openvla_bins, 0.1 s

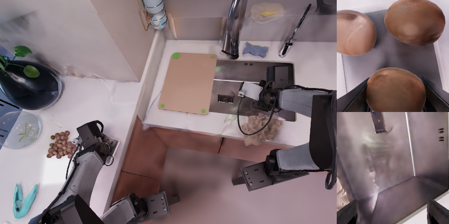R 386 -70 756, 18 -11 98, 27 -95 -16, 66. L -277 153 755, -30 14 94, 47 -84 28, 46. Camera 1080, -19 -40 -90

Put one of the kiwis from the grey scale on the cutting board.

128 128 128 128 128 128 171 129 116 116 131 128 131 105
